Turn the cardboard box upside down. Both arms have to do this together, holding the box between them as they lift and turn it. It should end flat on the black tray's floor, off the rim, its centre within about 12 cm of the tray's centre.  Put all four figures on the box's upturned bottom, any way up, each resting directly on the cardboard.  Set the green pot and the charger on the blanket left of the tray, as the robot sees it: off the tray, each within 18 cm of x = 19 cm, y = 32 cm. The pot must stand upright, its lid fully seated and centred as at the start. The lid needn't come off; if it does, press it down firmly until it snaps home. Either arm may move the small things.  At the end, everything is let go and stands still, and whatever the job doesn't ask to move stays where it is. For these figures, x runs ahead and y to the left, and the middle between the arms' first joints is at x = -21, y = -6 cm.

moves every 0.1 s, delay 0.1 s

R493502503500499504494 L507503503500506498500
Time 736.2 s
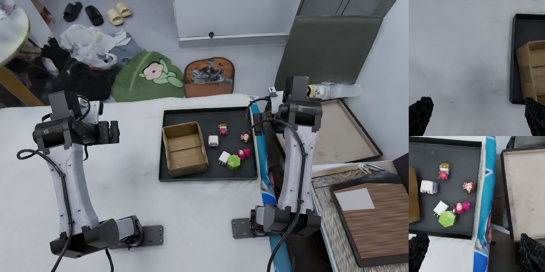C561 R549671355494590543600502509094 L414667348498587548600499506094

R485504507500497508494 L513506506500512496500
R481508512500497510484 L518513510499518495500
R479512516499498511487 L520519514498522496500
R474517519498499512476 L521522517499525496493
R471518522497500513482 L522523518500527496493
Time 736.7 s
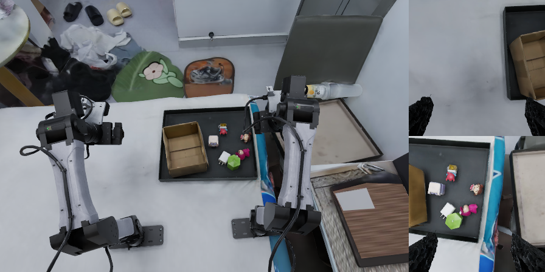C561 R546673357489590542599508511077 L416670349505589546600497495094

R468520523497500514472 L525522517502529495493
R467521524497501515481 L527522516503530495500
R465523522496501515471 L528521515504531494495
R463523521496501515480 L529521514504531493500
R462523518495501515475 L529521513505531493495
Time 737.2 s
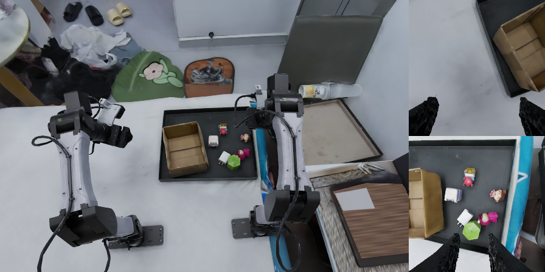C561 R535682365475590536597523511027 L423682355523589539593492463082

R462523517494501515484 L530521511506531492500
R461523514494501515493 L531520509507531491500
R461524512493501515500 L531520508508531490500
R460525509492501515500 L531519507509530489500
R460524508491501514500 L531519505509530489500
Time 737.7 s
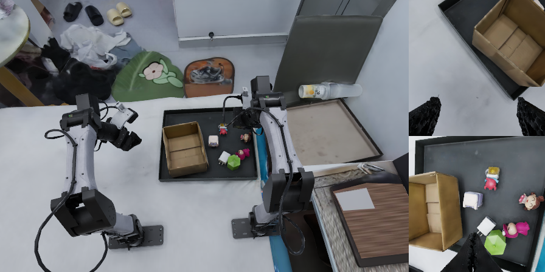C561 R523692369463588529593536509002 L429690358539586532577488437079

R460524505491501514500 L532518503510529488500
R461524503491501513500 L532517502511529487500
R464522500491502512500 L532517500512528486500
R466520499491501511500 L531516499512527485500
R475513499493501509500 L526508498510520488500
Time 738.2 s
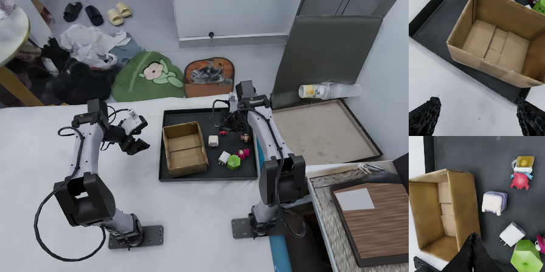C561 R510702371452585520587548504002 L437700359557579524552489416079

R477509497493500510500 L525504498510518488500
R477507495493500510500 L524502497511517487500
R477507493493499510500 L523503496509516487500
R481511494493499507500 L521506495507515488500
R487513496494500504500 L519504495507513489500
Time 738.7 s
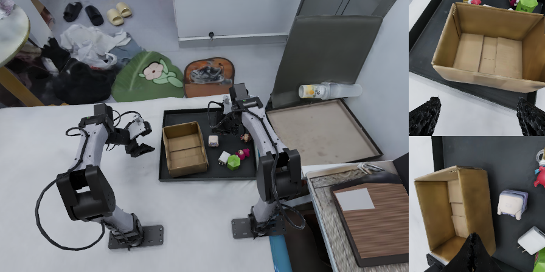C561 R502705371444582515583556501002 L443704360568570521533497406079

R490514497495501501500 L517503494506512490500
R492511496496501501500 L515501494503509491500
R494510497496501500500 L512502494500506493500
R497510498497501499500 L510504493498503495500
R498511498497501498500 L509506492496502496500
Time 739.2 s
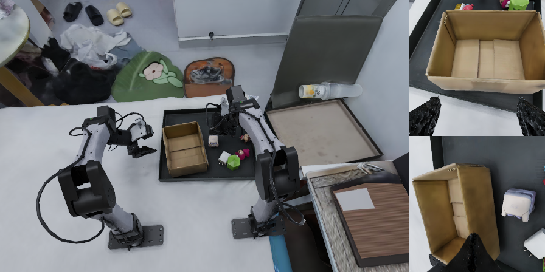C561 R500708371443581513582558499002 L445707360573566519523503403079

R498512498497501497500 L508506492495502496500
R498511497496501498500 L508504493496502496500
R499510497496501498500 L508503493496502496500
R499509497497501499500 L508502493496502496500
R499508497497501499500 L508502493496502496500
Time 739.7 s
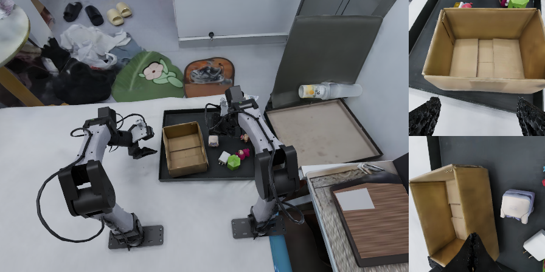C561 R500709371444582513582557498002 L445708360573566518522503403079

R499507497497501499500 L507502493496502496500
R499506497497501499500 L507502493496502496500
R499506497 L507502493496502496500
R498506497 L507502493496502496500
R498506497 L507502493496501496500
R499506497 L507501493496501496500
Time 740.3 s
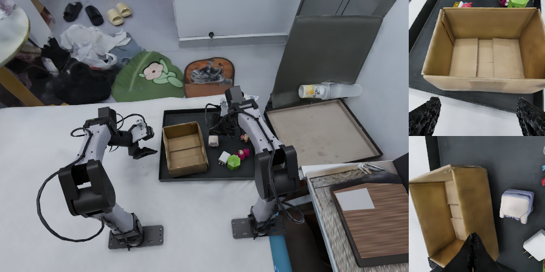C561 R500710371444582513583556497002 L446709360573566518522502402079

R499506497 L507499494497501496500
R499506497 L506498495497501496500
R499506497 L505498495497501497500
R499506497 L505497495497501497500
R499505497 L505497495497501496500
R499505498 L505497495498501497500
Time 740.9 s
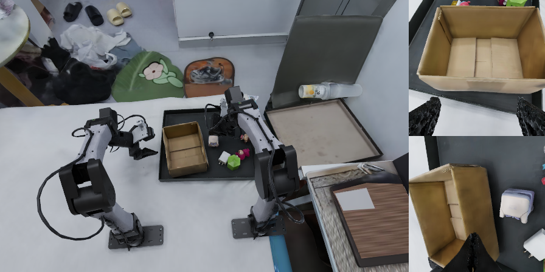C561 R499710371445582513583556496002 L446709359573566517521501402079

R499504498 L505497495497500497500
R499504498 L505496495497500497500
R499503498 L505496495497500496500
R499503498 L505496495498500497500
R499503498 L505496495498500497500
R499503498 L505496495497500497500
R499503498 L505496496497500497500
R499503498 L505496496497500496500
R499503498 L505496495498500497500
R500503498 L505496496498500497500
R500502499 L505496495497500497500
L505496495497500496500
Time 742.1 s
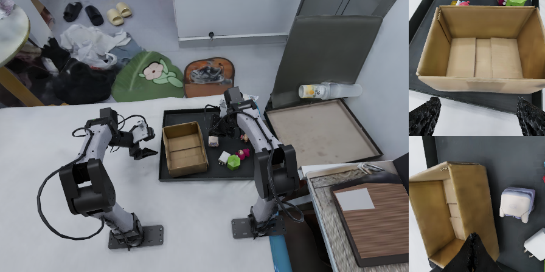C561 R499711370445583512583556496002 L446710359573566516521501402079

L505496496497500497500
L505496496498500497500
L504496496497500497500
R500505499 L504501496498501497500
R500510499 L504506495499502497500
R499514497502501500500 L500515496499502497500
R498514496504502501500 L496523497500502497500
R496522497503502501500 L499528499500502497500
R495524501503502501500 L504529500501503497500
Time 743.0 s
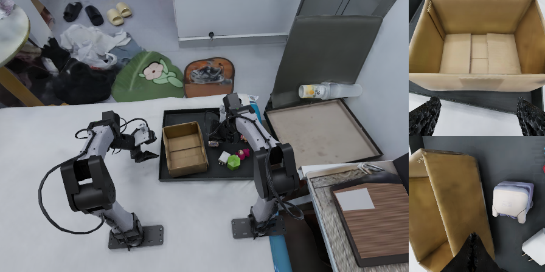C561 R499719367446584509583555493002 L447715358574566513518499402079

R495515507505502501500 L505520502502502498500
R494513508505502501500 L507516504502500498500
R492514508504501501500 L508514504501499498500
R491512505503501501500 L510511503500499497500
R491508504 L511508503499498497500
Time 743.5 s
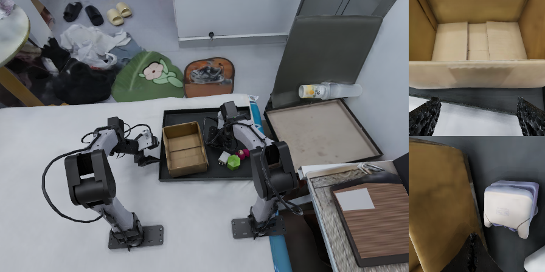C561 R497726366446583511583555493002 L447724357574566512516500401079

R490503504 L512504504499498497500
R490501504 L513501503499498497500
R487499501502499502500 L514498503499499496500
R485498499501498504500 L515495501499499494500
R485495498500497506500 L514492501499500493500
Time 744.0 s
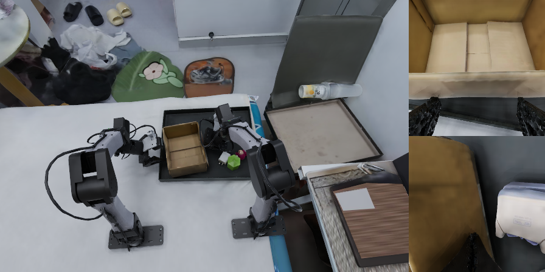C561 R493729366445583512583556494002 L451727358574566512516501401079

R485493497500497507500 L514491499499500492500
R483492496500496508500 L515490498499501491500
R482491495500495509500 L516489497499501491500
R480490494500494510500 L517488497499502490500
R477488493500493511500 L519487497500502489500
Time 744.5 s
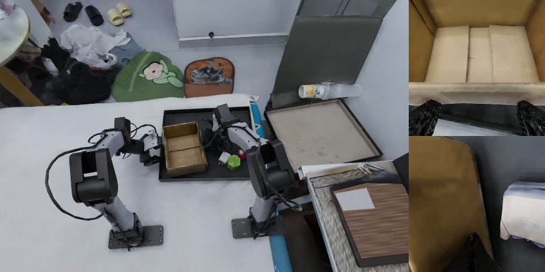C561 R492729366445583512583556494001 L452727359574565513517501401079

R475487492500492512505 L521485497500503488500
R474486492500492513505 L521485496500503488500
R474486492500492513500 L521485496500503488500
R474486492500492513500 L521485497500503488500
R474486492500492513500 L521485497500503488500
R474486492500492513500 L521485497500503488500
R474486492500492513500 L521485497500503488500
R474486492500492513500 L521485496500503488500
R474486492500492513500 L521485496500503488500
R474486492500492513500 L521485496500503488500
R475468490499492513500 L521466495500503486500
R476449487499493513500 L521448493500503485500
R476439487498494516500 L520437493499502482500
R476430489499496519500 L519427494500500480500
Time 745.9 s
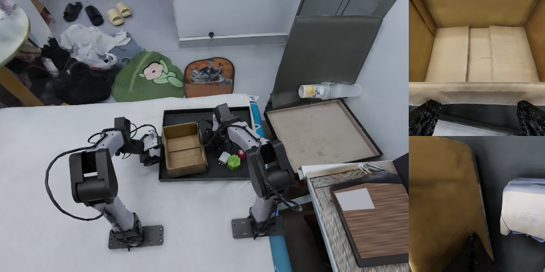C561 R492727365446583510583555492001 L452725358575565512517499401079

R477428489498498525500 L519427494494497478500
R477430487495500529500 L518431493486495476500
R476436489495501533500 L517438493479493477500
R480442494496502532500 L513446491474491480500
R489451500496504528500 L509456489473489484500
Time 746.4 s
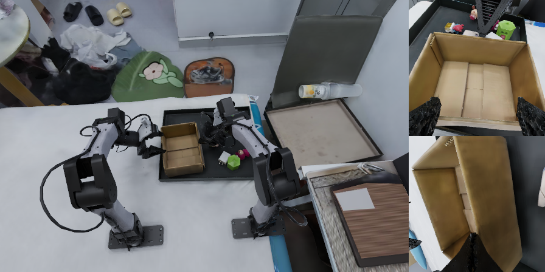C561 R489714364433574508573568486002 L455708359583554512519492402079

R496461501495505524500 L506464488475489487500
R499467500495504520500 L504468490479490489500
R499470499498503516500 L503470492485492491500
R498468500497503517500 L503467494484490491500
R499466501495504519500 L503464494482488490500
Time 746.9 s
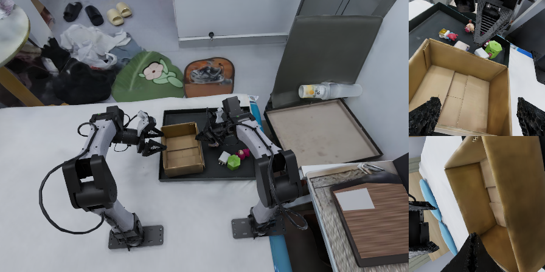C561 R486706364418556507553580473002 L457699357588546508527464411079

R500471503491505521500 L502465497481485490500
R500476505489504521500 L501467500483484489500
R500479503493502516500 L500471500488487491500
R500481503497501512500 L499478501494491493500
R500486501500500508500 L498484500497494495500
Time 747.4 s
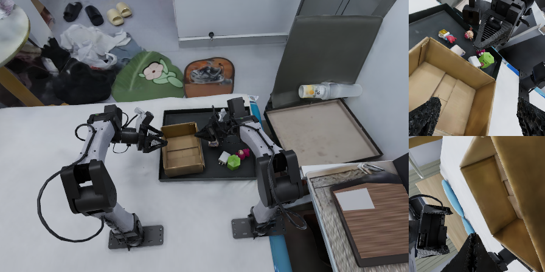C561 R485702365410543507537584460002 L458694357590542511535445424079

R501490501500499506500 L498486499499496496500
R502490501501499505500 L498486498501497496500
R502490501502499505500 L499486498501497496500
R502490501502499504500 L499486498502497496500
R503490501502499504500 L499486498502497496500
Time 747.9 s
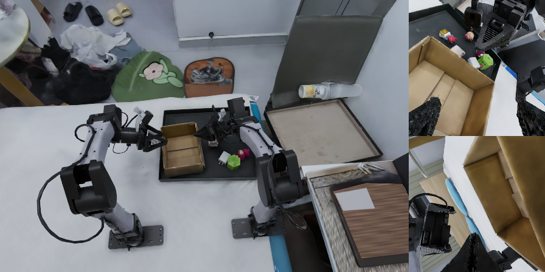C561 R485701365409541506535584458002 L458694357590542512536442427079

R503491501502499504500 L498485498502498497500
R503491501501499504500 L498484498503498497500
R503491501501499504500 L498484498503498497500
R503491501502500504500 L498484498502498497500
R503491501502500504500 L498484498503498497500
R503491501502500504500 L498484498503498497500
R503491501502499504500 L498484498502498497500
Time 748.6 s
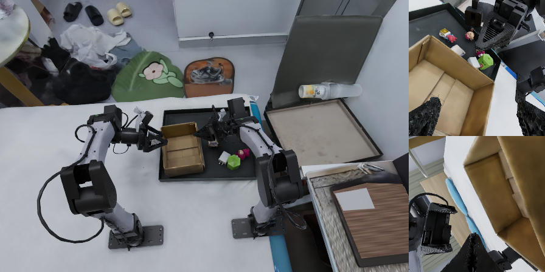C561 R485701365409540506534584458002 L458694357590541512536442427079

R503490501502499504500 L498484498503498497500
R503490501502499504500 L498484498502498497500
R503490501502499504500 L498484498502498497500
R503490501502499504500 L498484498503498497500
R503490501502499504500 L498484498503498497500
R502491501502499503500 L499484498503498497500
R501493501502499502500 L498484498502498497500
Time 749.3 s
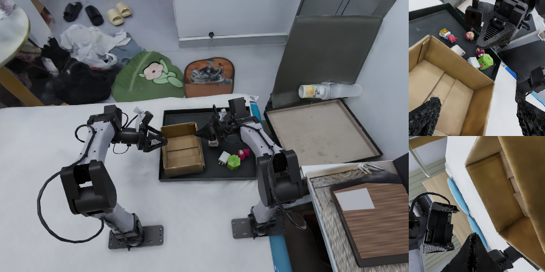C561 R485700365408539506532585458002 L458694357590541512536442427079

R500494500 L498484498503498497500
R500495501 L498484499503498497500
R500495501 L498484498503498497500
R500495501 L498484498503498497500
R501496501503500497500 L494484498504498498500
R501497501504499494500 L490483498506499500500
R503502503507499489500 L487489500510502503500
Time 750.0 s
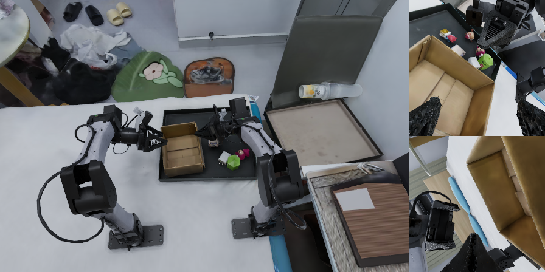C561 R486700365408538506532585458002 L457694357590541512537442427079

R504506506509500485500 L487494501513505506500
R506513506510499480500 L486501502516508509500
R509518505511499477500 L484509503517509511500
R510519504511497474500 L482515503517511513500
R511521501510496473500 L481516503517512513500
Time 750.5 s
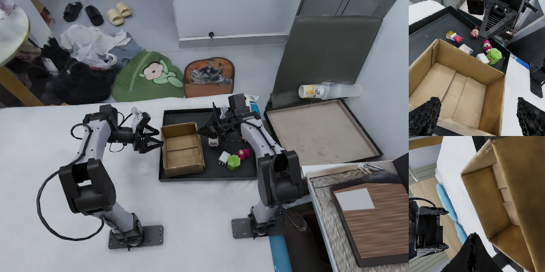C561 R488702367415551511545583467002 L453696358588546513534459415079

R513521500510495473500 L481515501516513513500
R515520499510494472500 L481514498514513513500
R517515495509491473500 L480512498515515512500
R517510493509488474500 L480509499516515511500
R514506493507489479500 L484504499513511508500
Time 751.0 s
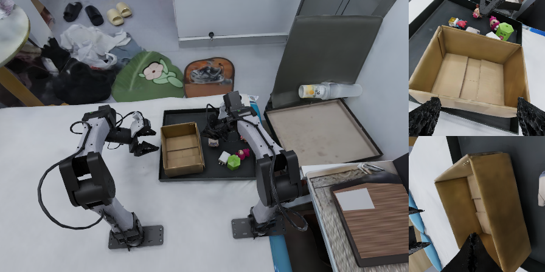C561 R492706368431571513568570480002 L448703359582557510524483404079

R512509495504493483500 L488504499509509507500
R509512497502496486500 L491503500507507506500
R507512500502498488500 L492504501505505505500
R505510501502499490500 L493503502504504504500
R504508502503500492500 L495503502502502503500
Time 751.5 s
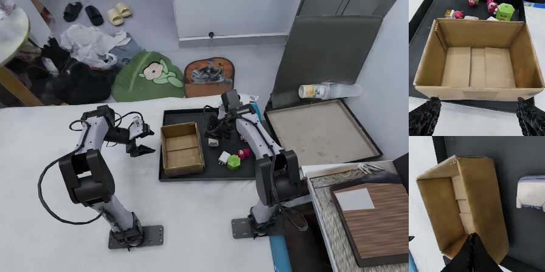C561 R495709367440579513578561487002 L445707360578562509514496401079

R504508503503500493500 L496504503501501503500
R503509504503500493500 L497505504
R502508504503500494500 L497504503
R501508502502500495500 L497503502
R501507501502500495500 L497502501
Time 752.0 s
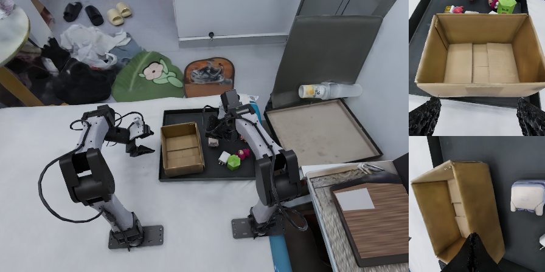C561 R496709368443581515580559488002 L444708361577563509512499401079

R501507500501500495500 L498501500
R501507500501500496500 L498501499
R501507500501500496500 L498501499
R501507499501500496500 L498501499
R501507499500500496500 L498501499
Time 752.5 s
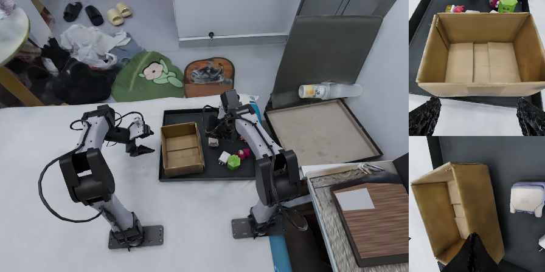C561 R496709369444581516580558488002 L444709361577564509512499401079

R501506499500500496500 L498501499
R500506500501499496500
R500506500501500496500
R501506500501500496500
R501506500501500496500 L500498499
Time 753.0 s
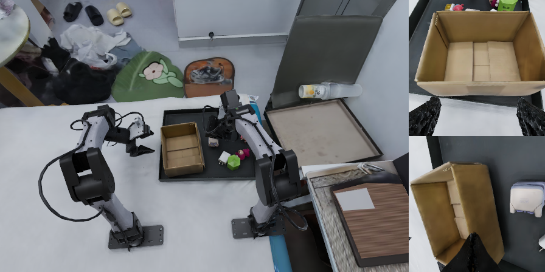C561 R496710369444581516580558488002 L444709361576564509512499401079

R501506499500500496500 L500498499
R501506499500500496500 L500498499
R501506499500500496500 L500498499
R501506499500500496500 L501498499
R500506499500500496500 L501498499
R500506499500500496500 L500498499
R501505499 L500498499
R502504500 L500498499
R501503500 L501498499
